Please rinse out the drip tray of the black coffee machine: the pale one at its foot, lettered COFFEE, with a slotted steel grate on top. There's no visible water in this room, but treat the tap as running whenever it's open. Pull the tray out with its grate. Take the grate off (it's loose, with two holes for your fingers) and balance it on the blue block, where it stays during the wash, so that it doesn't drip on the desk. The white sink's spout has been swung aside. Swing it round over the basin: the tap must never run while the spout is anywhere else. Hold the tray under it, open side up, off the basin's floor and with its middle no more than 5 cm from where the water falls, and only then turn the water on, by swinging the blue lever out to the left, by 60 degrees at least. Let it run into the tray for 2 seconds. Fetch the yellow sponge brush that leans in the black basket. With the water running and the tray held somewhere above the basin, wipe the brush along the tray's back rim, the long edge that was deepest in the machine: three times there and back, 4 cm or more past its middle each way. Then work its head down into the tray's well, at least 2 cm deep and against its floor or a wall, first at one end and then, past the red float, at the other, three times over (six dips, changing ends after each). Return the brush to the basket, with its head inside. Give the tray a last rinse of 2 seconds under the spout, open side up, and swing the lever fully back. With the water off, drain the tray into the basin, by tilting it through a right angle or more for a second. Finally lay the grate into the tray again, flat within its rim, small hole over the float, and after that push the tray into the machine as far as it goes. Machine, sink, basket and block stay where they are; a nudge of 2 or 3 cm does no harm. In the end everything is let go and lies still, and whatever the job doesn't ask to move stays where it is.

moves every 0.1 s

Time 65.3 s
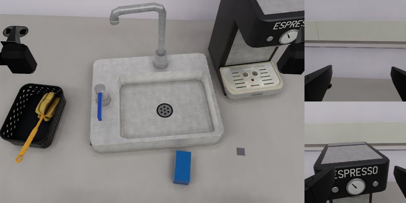C558 R582591348505499600600502495080 L418593353502501600600502498080

R500505500499500500460
R500510500498499500460
R500525500494498500460
R500535500492497500479
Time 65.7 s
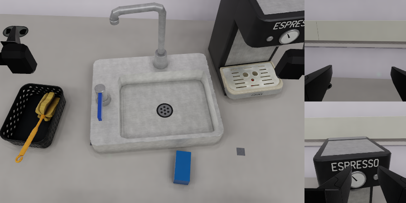C558 R581597348503504600600502497033 L418593353502501600600502498080

R500539500491497499491
R500539501491497499500
R500536502491497500500
R500537504490497500500
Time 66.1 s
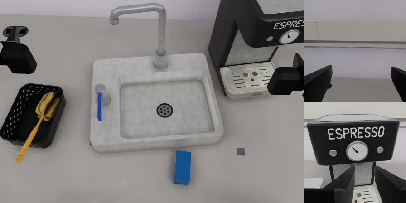C558 R581612348499516599600502501029 L418593353502501600600502498080

R499538506489497499500
R499534507490497499500
R499532511489497499500
R498533514488496498500
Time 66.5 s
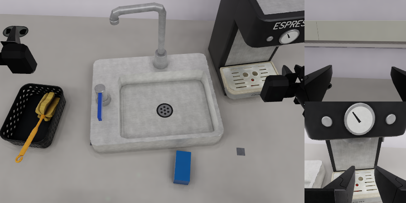C558 R581626351495531595600501505029 L418593353502501600600502498080

R498531513488496498500
R497531514488496498500
R498533516488496499500
R498530516489496499500
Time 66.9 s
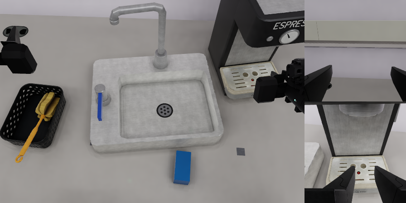C558 R580639357490547588599500511028 L418593353502501600600502498080

R497529517491497499500
R497529518492498499500
R497525517494498499500
R499516511496499499500
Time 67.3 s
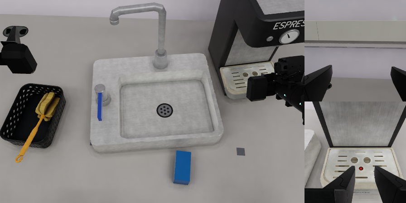C558 R579649363487555582599501515028 L418593353502501600600502498080

R499513509
R499511510
R498511510499500500500
R498509508
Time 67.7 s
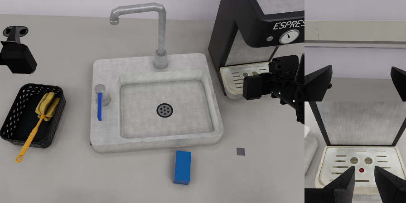C558 R579654367487557581599501515028 L418593353502501600600502498080

R500507507
R500506506
R499505505
R499505504
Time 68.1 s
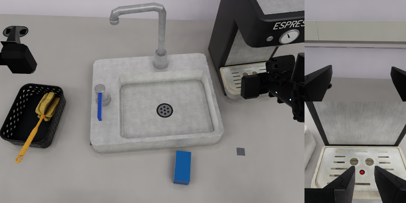C558 R578656369487557581599501515028 L418593353502501600600502498080

R499504504
R500504505
R500503504
R500502502
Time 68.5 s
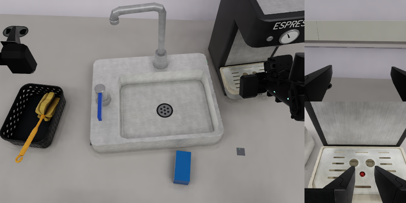C558 R578658370487557581599501515028 L418593353502501600600502498080

hold
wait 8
R500503503
R499505506
R498510513
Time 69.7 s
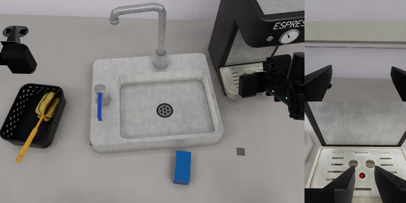C558 R578659372487557581599501515028 L418593353502501600600502498080

R496514518
R496515519501501500500
R498516516
R498513511
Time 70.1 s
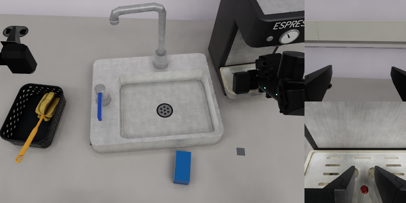C558 R577666379488557581599500514028 L418593353502501600600502498080

R498510507
R499507503
R500505500
R500503496
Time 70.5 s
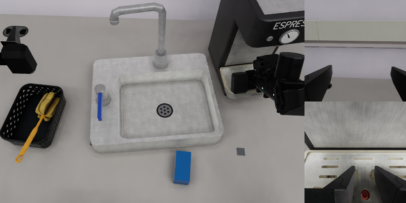C558 R577668380488556582599500514028 L418593353502501600600502498080

R501503492
R502503486495500499500
R502504481491500499500
R504504477487500498500
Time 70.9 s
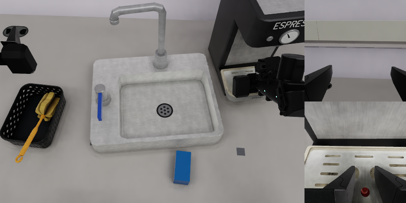C558 R577668375488562578599501514028 L418593353502501600600502498080

R504505475484500498500
R504503474483500497500
R505505471483500497500
R504505470483500497500
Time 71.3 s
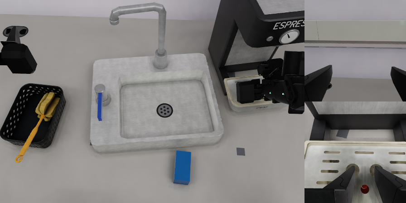C558 R579668365491577563599501514028 L418593353502501600600502498080

R505505469483500498500
R505505469483500498500
R504505472484500498500
R503503482490500498500
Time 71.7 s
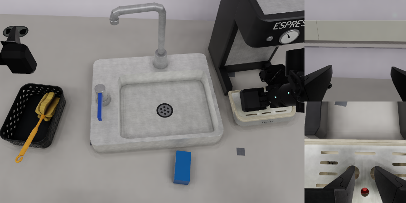C558 R580669353493589544599501514028 L418593353502501600600502498080

R502501485492500498500
R502501486492500499500
R502501487492500499500
R501501489494499499500
